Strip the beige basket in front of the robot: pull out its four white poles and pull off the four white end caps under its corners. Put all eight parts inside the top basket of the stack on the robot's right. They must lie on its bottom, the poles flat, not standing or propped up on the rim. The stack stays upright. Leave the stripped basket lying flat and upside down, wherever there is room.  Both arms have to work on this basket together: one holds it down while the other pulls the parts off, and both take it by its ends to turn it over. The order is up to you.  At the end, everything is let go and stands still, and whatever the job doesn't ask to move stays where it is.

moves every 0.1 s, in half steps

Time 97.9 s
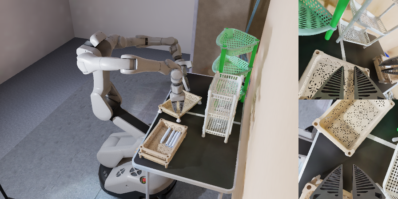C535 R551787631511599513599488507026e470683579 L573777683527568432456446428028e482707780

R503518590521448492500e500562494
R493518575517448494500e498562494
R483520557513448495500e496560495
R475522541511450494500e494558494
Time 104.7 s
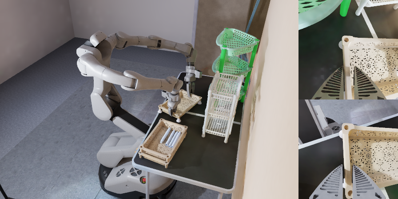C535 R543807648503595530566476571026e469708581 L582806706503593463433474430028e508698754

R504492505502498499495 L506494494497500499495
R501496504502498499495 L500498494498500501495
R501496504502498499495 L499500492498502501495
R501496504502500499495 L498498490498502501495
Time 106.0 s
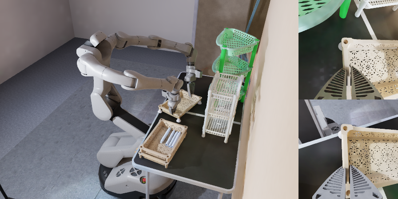C535 R543806649503595531565475572009e469708582 L583805705503593463433474430010e509698753

R500500500500500500495 L500500500500500500495
L500500500500500500495
L501500502500500500495
hold
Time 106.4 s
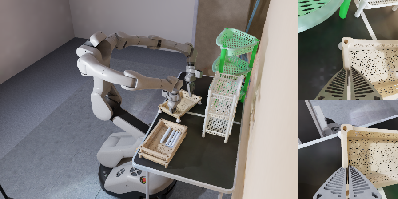C535 R543806649503595531565475572003e469707582 L583805705503593463433474431004e508698754

hold
R508490497496496495500 L501492504496496495508
R513480495492494490500 L502482506492494490500
R519474493491494488500 L494484513492494490500
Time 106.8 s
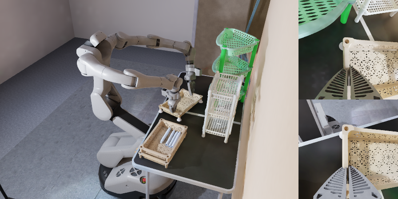C535 R544804649505596528562475574003e470705581 L584801704509591459433475430004e505698759

R521472492491494488500 L490488514493492492500
R521472492491492486500 L492488514493492492500
R515482495495496491500 L490498512497496497500
R519484493495494491500 L492500514497494492500
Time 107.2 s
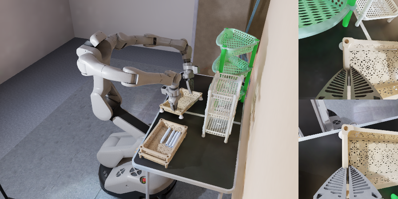C535 R547800648511597524557475578003e470701580 L584798706516588455436475428004e498699767

R526484490491492488500 L499492509493490488500
R528482494490488484500 L491498516493490488500e453492545
R525482497490488484500 L490502519494490489500e455486540
R527478499492490484500 L495492517493490486500
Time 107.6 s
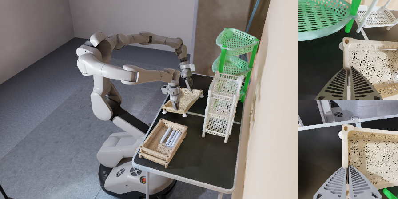C535 R552797647518597519549475584003e470698580 L584795707528583452439476424004e490697775

R528476496491490482500 L495494515492490484500
R526478497489488483500 L491498516493490486500
R525478497492490484500 L491498516493490488500
R525478499492490484500 L493496515495490485500
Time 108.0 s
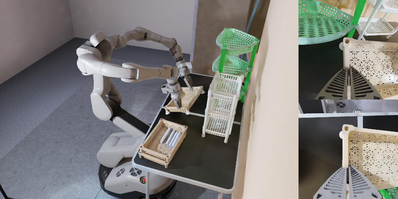C535 R556793646528595514539475589003e470694579 L585790709541576449442479422004e480693781

R526478497491490482500 L488504515495490485500
R523480498491488480500 L474522516493488486500e434526530
R514486497493492486500 L469530515494490489500e441542530
R515486499495492485500 L468528518491488486500e423572539
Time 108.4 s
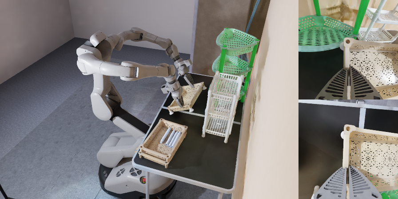C535 R561789645538592511531476592003e469691577 L587786709553567448443482419004e471696785

R522482501492488479500 L466530519490486484500e413592540
R521480499492488477500 L468530516491486486500
R525478497491490476500 L482510509491488482500
R530476500492488473500e491482486 L490498508491488476500
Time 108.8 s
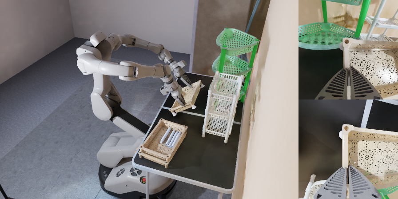C535 R565787645551586509519478596003e468689575 L583787712565556449448484416004e456711791

R525478499494490477500 L492498507492490479500e439558507
R526476501494490477500 L493496509492488477500e439558501
R531474504493488470500 L497490510492486473500
R520482503496492478500 L494496506492488479500
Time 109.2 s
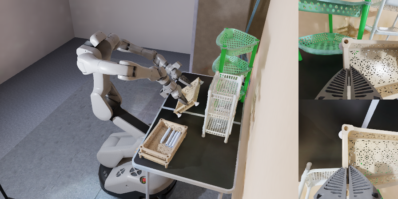C535 R569784645564576509508481598003e466688572 L583786713577542452453488413004e445722791

R520482503497490475500 L494494506494488477500
R529480502495486468500 L496490508493486470500
R527484505496486465500 L495492508492484467500
R526486508498486465500 L495492510493484464500
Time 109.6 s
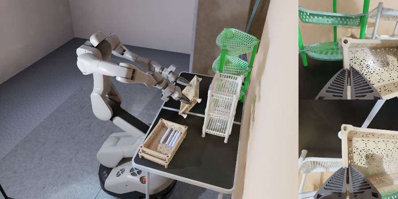C535 R575781645578561513495486599003e464690569 L581785713588523458459494409004e438732787

R522490509498486467500 L498494511493484464500
R521492510500488466500 L498494511493484464500
R521500510500488466500 L500498511495484463500
R520508508502488465500 L500504511498484465500
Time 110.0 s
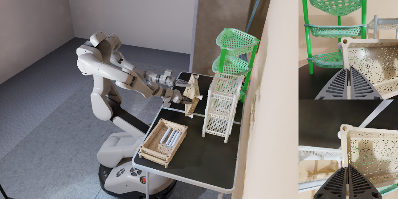C535 R580779645589541520482491598003e462698568 L580785714594499467467501406005e434746777

R513508506503492478500 L503502508498490477500
R510512505502494482500 L502506506498492482500
R513510506501492478500 L500506506498490477500
R510518503501492478500 L499514503498490477500
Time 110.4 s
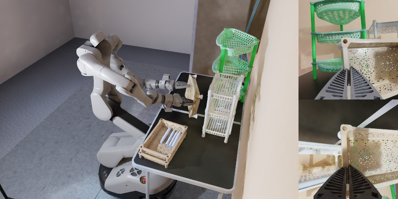C535 R583781646593527525475495597003e461707569 L580787715595484473473505404005e437756767

R507510502503494486500 L503506501498494484500
R496510501502498495500 L501504502499496492500
R490508502 L496504501
R487510500500500500508 L492506501
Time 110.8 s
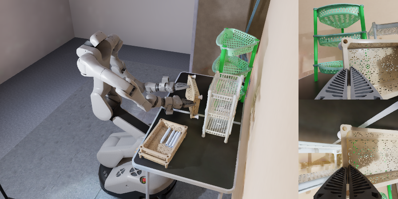C535 R583782646594523527473495596003e460712570 L579788715594479475475506403005e440759761

R488512502 L492508501
R488510502 L492508501
R488510502 L492510501
R488512502 L494512500
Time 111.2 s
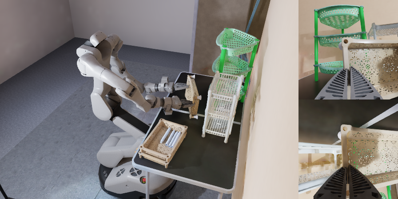C535 R581783646594522527473495596003e460712570 L578788715594478475475505403004e440760761

R487512500 L494512500
R487514500 L494514500
R487514500 L493514498
R489514500 L493514498
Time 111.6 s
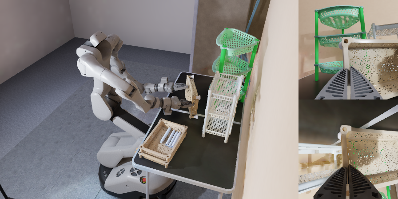C535 R580783646594522527473495596004e460713570 L578789715594478475476505403004e440760760

R489514500 L495514498
R489516500 L495514498
R489516500 L493516498
R487516500 L493516498
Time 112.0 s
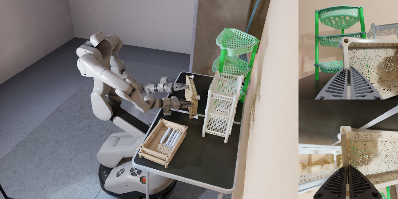C535 R580784646594522527473495596004e460713570 L577789715594477475476505403004e439760760

R487518500 L493516498
R489518500 L495516498
R489518500 L495516498
R487518498 L495518498
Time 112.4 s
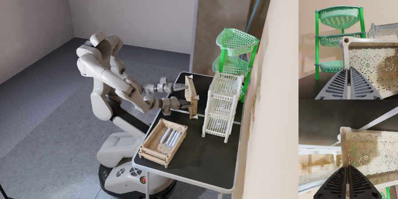C535 R579784647594522527473495596004e460714570 L576790715594477475476505403004e439760760

R489518498 L495516498
R491516499 L497514497
R491516499 L497514497
R493514498 L497514497
R493514498 L497514497
R493514498 L497514497
R493514498 L497512497
R493512498 L497512497
R493512498 L499512496
R493512498 L499512496
R493512498 L499512496
R495512498 L499512496
R495512498 L499512496
R495512498 L499512496
R495512498 L499512496
R495512498 L499510496
R495512498 L499510496
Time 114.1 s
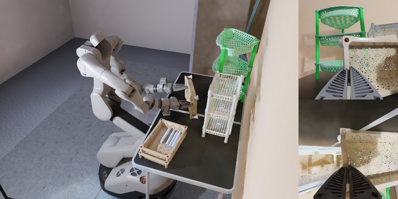C535 R578785647594522527473495596004e459714570 L576791715594477475476505403004e439760759

R496512499501500502521 L499512496501502504520
R495512498501500502521 L499510496501502504520
R496508499501500502514 L499500498500500500513
hold
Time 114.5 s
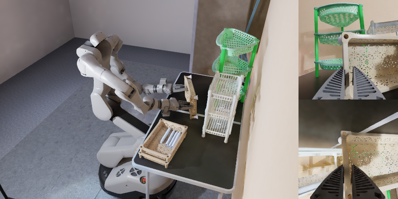C535 R577787646594523527474494596023e459714570 L575793715595480475476506403022e439760760

hold
L499496498
L499496498
R488500502 L487498498
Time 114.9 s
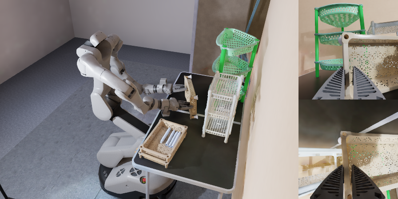C535 R577787646594523527473494596023e459714570 L575793715595479475476505403022e439760760

R477502502 L476500498
R472500500 L468504499
R474496499 L468504501
R474494499 L468504501
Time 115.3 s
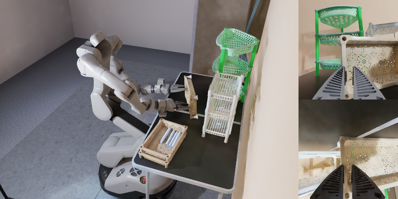C535 R571789646593524527473494596023e458714568 L570793715594479475475505403022e435759761

R487492498 L479502501
R497482497505500507516 L491492505495504515515
R502472495506498517516 L496480508489508529515
R504464494508496523509 L493480505488510538509
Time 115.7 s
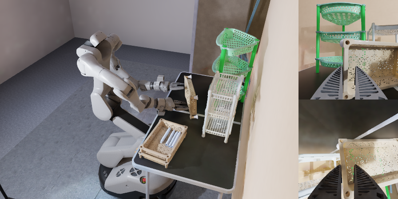C535 R569788646590532529474488596037e457708565 L569789716596489473473497404036e428753769

R506462494508496523500 L489486498489512540500
R506462494508496523500 L489486500489512540500
R506464494508496523500 L487488498489512540500
R505464492508496521500 L485488495489512540500
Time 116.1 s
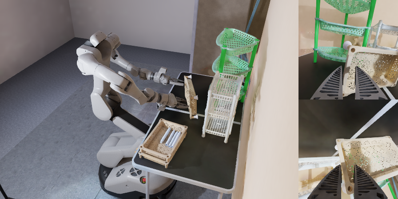C535 R568784645583545534474477594038e455696560 L569783718594511467470480407036e424736784

R505464492508496521500 L485490495489512540500
R504464492508496523500 L485490493489512540500
R504466492508496523500 L485490493489512540500
R505466492508496523500 L485490493489512540500
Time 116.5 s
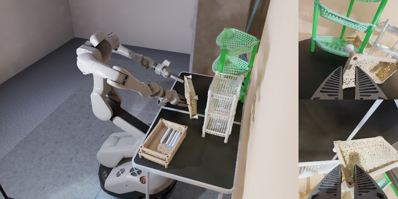C535 R567780645574555539476467592038e453688557 L568778719587529460471466411036e425721792

R507466491508496521500 L483492495489512540500
R507466491508496521500 L486490497487512539500
R507468489506496523500 L487490498487512539500
R505470490506496523500 L489486500488512538500
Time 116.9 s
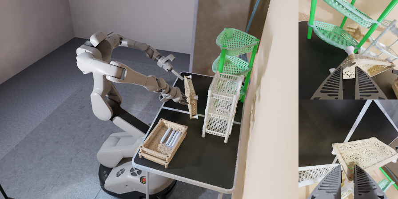C535 R567775644561565545481457588038e453681558 L567773719572548450477448418036e431708796

R504470494508496523500 L489484500488512538500
R504470494508496523500 L490484502489512540500
R504470494506496523500 L493480505488512538500
R504472494506496523500 L495476504490510538500e580456486
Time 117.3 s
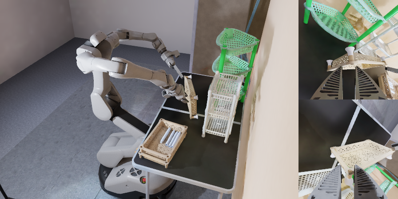C535 R566770643547572551488448585038e457678562 L565769720553560440487436424036e444698796

R503472497508494523500 L496474501488510536500e585456477
R503480497506496517500 L500474500491508527500
R499490498503498514500 L500482500494506519500
R505494502500498506500 L503490497497504510500
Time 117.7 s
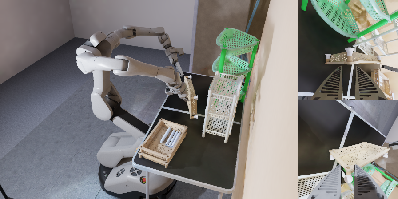C535 R567766642538575554492444582038e462678568 L565766721540565435495431428036e456691792

R514496503 L509494497
R516498503 L511494494
R513500502 L511494496
R513500502 L509496497
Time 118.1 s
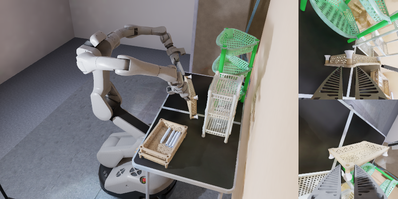C535 R569766642538575555492444582038e464679570 L568765721539565435495430428036e460690791

R511500502 L510496498
R511500500 L508496499
R509500501 L508498499e509508497
R509500501 L506498500e509510497
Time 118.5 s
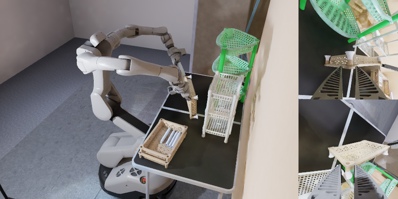C535 R571766642538575555492444582038e466680572 L569766721538565434496430428036e462689790

R509500501 L513486500
R509500501 L509492501
R507500502 L504498501
R506500500 L504500501
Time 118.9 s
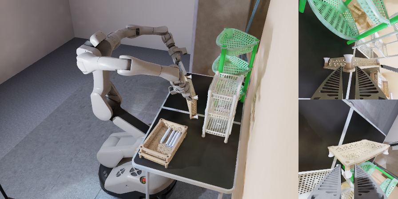C535 R572766642538575555492444582038e466680573 L571764721539564434495430429036e463689789

R506500500 L504500501
R506500500 L504500501
R507500502 L504498501e506510498
R509500501 L504500501e506510498
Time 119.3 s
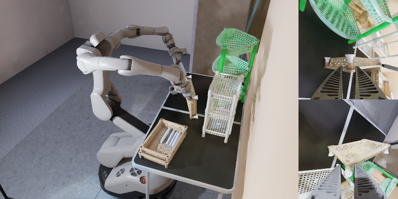C535 R574765642538575555492444582038e467681575 L571765721538565434496430428036e464690788

R507500502 L511486500
R506500500 L509494501
R506498500 L504498501
R504500501
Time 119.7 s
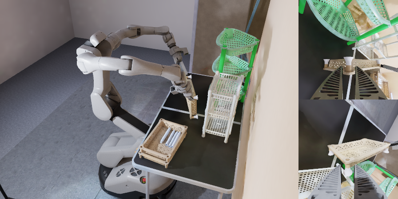C535 R575765642538575555492444582038e468682576 L573764721539565434495430429036e465689788

hold
hold
hold
hold
hold
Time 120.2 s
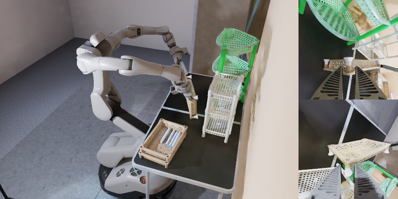C535 R575765642538575555492444582038e468682576 L573764721539565434495430429036e465689788

hold
R505508507 L504508492
R507518514 L506516483
R509524518 L512518481
R509518514 L506512483
